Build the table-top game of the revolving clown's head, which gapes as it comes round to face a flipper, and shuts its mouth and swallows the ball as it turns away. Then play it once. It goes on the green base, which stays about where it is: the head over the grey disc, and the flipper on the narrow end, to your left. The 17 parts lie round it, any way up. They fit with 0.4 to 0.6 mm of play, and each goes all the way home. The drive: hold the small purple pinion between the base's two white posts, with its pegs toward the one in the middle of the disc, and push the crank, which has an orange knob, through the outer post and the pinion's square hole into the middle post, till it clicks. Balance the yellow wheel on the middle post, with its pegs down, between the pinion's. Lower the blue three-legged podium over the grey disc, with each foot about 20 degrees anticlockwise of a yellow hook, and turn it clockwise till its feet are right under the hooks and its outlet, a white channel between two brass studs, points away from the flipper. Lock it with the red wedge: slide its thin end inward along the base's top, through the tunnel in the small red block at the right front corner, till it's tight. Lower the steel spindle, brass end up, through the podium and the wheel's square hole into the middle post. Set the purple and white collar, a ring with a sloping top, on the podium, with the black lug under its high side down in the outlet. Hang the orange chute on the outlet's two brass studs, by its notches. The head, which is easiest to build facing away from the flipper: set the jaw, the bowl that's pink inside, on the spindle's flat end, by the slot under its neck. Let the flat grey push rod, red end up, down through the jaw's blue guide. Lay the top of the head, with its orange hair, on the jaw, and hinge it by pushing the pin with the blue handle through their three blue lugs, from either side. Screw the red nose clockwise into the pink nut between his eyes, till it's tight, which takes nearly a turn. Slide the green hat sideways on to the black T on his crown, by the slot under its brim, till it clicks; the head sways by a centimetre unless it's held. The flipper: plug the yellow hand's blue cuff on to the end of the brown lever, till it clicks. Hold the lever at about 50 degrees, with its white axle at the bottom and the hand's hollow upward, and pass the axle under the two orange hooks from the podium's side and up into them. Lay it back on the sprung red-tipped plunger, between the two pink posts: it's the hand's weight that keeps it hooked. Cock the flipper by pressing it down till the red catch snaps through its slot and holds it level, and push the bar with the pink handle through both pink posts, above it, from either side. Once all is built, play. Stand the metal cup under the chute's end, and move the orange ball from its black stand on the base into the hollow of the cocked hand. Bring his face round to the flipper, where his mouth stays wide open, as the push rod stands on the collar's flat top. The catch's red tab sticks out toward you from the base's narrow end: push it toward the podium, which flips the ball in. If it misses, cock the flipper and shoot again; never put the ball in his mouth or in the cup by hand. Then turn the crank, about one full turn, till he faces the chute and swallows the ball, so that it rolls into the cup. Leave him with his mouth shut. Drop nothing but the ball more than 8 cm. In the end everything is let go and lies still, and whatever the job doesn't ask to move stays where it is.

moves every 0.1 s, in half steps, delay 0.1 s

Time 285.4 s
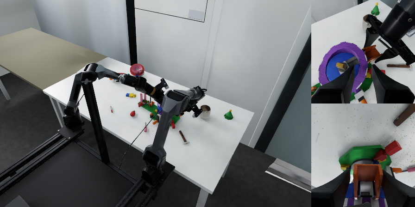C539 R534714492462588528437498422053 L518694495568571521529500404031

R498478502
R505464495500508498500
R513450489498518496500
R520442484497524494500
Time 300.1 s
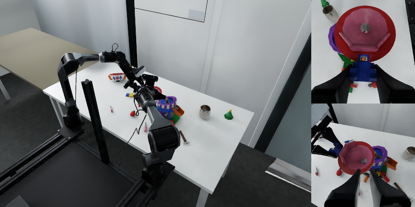C539 R494662474520556580597498477016 L479680502553581477441516421039

R449498506512458467500 L512472479498508486490
R448502510512460469500 L509470489497502490490
R450506512511464471500 L509472491497500490490
R460506511510470479500 L507472493497500492490
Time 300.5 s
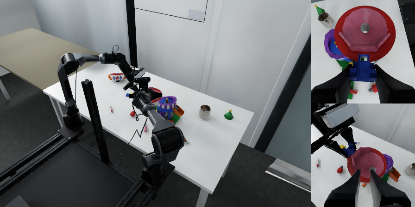C539 R487662475512548587598482496016 L480680500554580475438518424039

R472508515506480487500 L507472493497500492490
R480510516503486494500 L505474493499498492490
R486512518500490496500 L504476496501500494490
R490518519498492496500 L504482498
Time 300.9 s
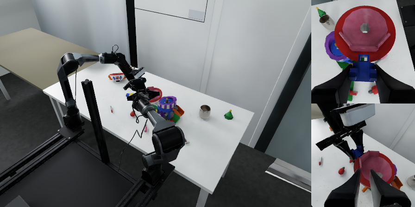C539 R484662477507545589598478503016 L480678499556578474439519423039

R490520521498492496500 L502490498
R490520521499494494500 L500496498
R490518517498494496500
R491514511
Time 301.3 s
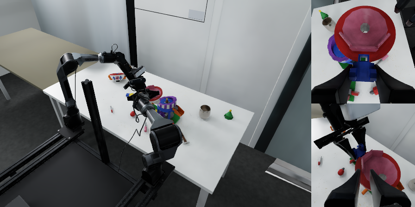C539 R484664480506544589597476505016 L481676500557578474439520423039

R491512507
R493512505
R493512505
R493512505
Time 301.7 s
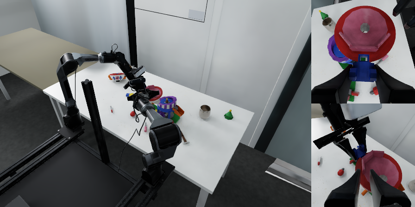C539 R484664480506545589597476506016 L481676499557578474439520423039

R494508503
R496504502
hold
hold
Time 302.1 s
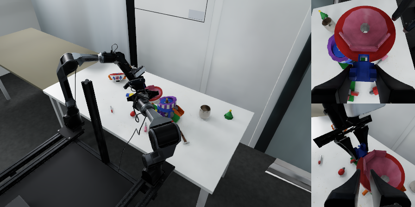C539 R483665480505545589597476507016 L481676499557578474439520423039

hold
R500508516
R501516528
R502516532498500502500
R502510530
R503504527
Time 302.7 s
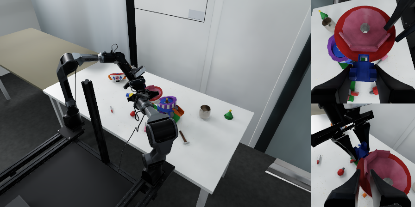C539 R483669485505547588597476508016 L481676499557578474439520423039

R501500524
R502498520
R500494514
R502492514
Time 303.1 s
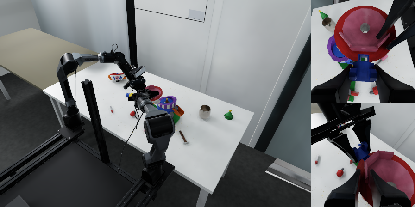C539 R483671487505548588597476508016 L481676499557578474439520423039

R502494516
R504496521
R502494516
R503490510504502500485
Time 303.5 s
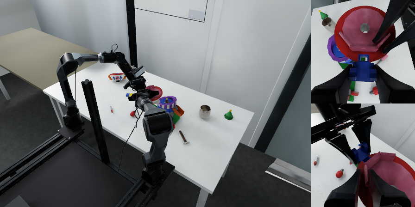C539 R483672490504548588597476508016 L481676499557578474439520423039

R501488506504502500485
R502488504504502502495
R502490504504502504495
R502490504 L500502498496496502490
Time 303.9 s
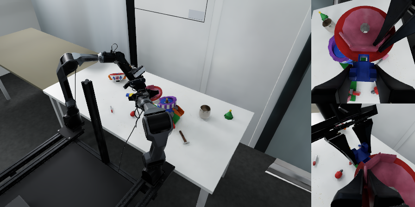C539 R483672490504547588596474509005 L481676500557578475438521425039

R502490502 L500502498496496502490
R502490502 L500502496496496502490
R502492502 L500502496496496502490
R502492502 L500502498496496502490
R502492502
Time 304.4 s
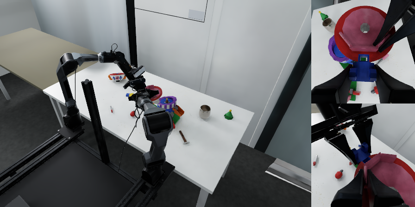C539 R483672490504547588596475509005 L481676500557578475438521425039

R502492502 L502502496
R502494502 L502502498
R502494502
R502494502
R502494500
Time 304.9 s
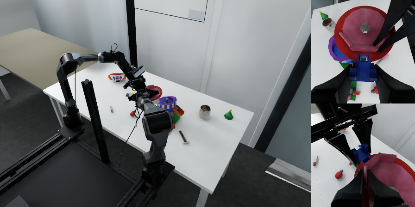C539 R483672490504547588596475509005 L481676500557578475438521425039

R502494500
R502494500
R500494500
R500494500
R500494500
R500496500
R500496500
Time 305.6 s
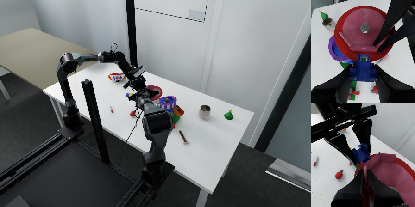C539 R483672490504547588597475509006 L480676500557578475438521424039

R500496500
R500496500
hold
R500496500
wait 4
L500502498500500500514
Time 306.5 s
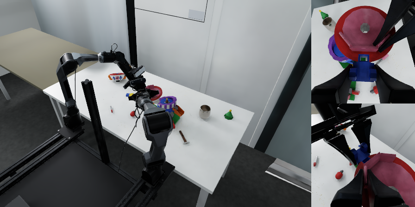C539 R483672490504547588597476508006 L481676500557578475439520424039

L500502498500500500512
L494504497504508500507
R494508499498492484496 L486512500514518502500
R492510499498492486496 L486512500516518502500
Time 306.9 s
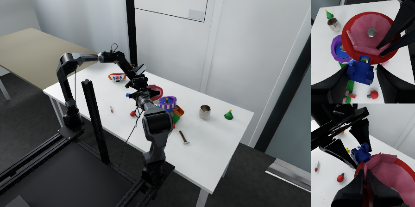C539 R485670491505546589598483503005 L483674500561575475446516417050

R494508499498492486496 L488512501514518502500
R496508500497494490496 L477496507512514501500
R498508500497496492496 L468480514510510501500
R500508500 L463468522508506501500
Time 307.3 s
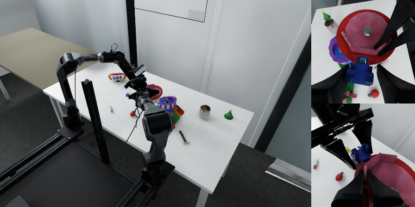C539 R483670491504546589597476508005 L481674499558577473441517421050

R504508498 L463456526508504499500
R508508499 L473464523508502497500
R508508499 L486476518508500497500
R508506499 L492486517508500497500
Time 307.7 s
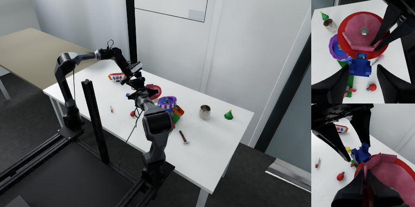C539 R482670491503546589597477509005 L477670500557577472440516422051

R508506499 L494490515508500497500
R506504499 L494490515508500497500
R506504499 L494490515508500497500
R504504498 L496492514506500497500
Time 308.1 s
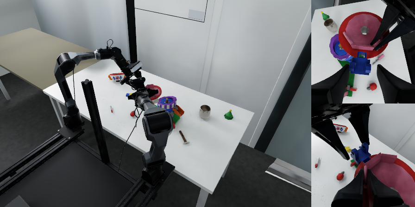C539 R483671491504546589597476508005 L476669501558577473440517422051

L499494510
L499498506
R494500499 L502500504
R490498501 L504500504
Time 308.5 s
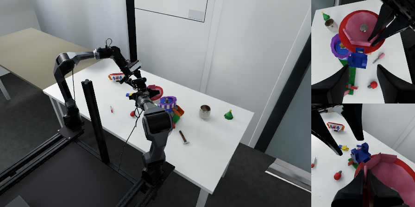C539 R485671490507547588597476505005 L475669501557577473439518423051

R490498501 L504500504
R492498501 L504500504
R492498501 L504500502
R494498501
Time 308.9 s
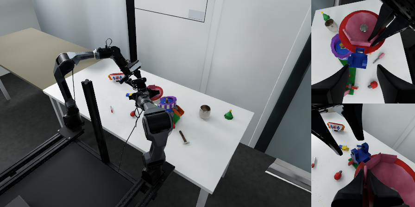C539 R484671490506547588597477506005 L475669501557577473439519423051

R496498500
hold
hold
hold
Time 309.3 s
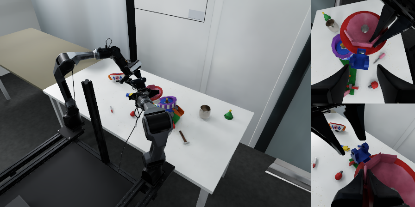C539 R484671490505547588597476507005 L476669501558577474440519423051

hold
L496502518504492502500
L494502536506484503500
L496518556509472505500
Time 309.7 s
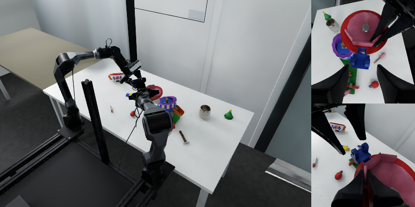C539 R484671490505547588597476507005 L475669503558578477441520422051

L496532568512464503500
L496532554510470503500
L494542556510470503500
L491548561512466503500
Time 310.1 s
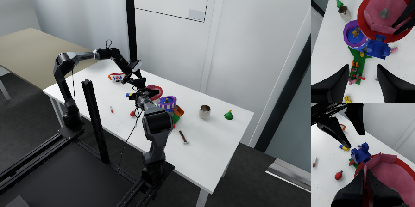C539 R484671490505547588597476507005 L476674514560580492455526415051

L492542553512470503500
L489542557514470500500
L489546563516468498500
L490542553514474498500
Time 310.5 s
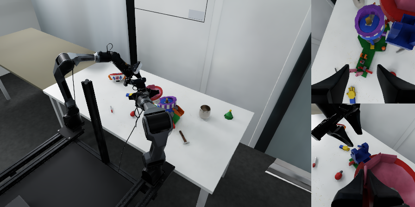C539 R484671490505547588597476507005 L475681524559580510470533411051

R502486502 L487542557517472494500
R505472505502502500496 L485546563521470490500
R504472504 L486538549517478492500
R515456514502510502496 L489534543520482486500
